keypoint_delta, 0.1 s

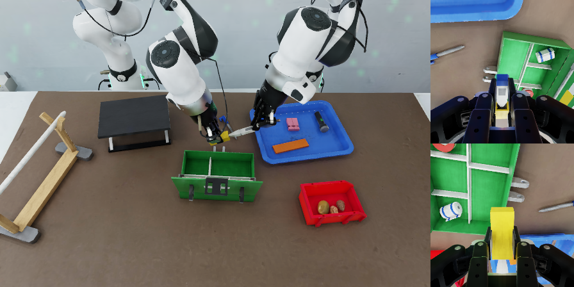R 16 696 545, 35 94 6, -11 -2 99, 26. L 127 653 557, -26 96 -4, 11 -1 -99, 16. Camera 847, 1 80 60, 100 -1 0

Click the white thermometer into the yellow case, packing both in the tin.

R500500500497500526503501474 L481507494492499519495498487
